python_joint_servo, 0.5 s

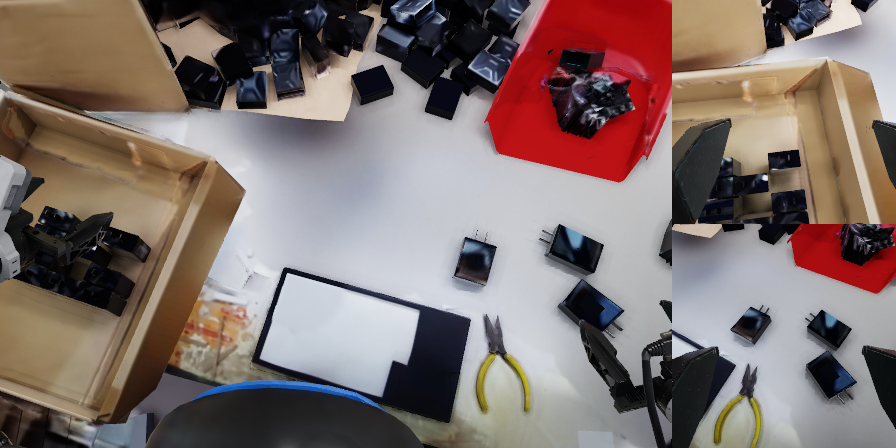R joints 10 -33 -57 -44 21 73 60, 198 -280 207, 78 26 -58, 27 -96 -6, 82. L joints -18 57 32 -23 -15 77 -56, 292 266 215, 71 -33 -62, -41 -91 2, 82. Camera 91 -8 753, 33 1 -94, 4 -100 0
right.servo_j([0.173, -0.569, -0.992, -0.772, 0.370, 1.267, 1.055])
right.gripper.move(0.082)
left.servo_j([-0.318, 1.001, 0.564, -0.398, -0.261, 1.349, -0.983])
left.gripper.move(0.082)

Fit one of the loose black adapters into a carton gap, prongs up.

right.servo_j([0.070, -0.482, -0.734, -0.693, 0.477, 1.197, 0.610])
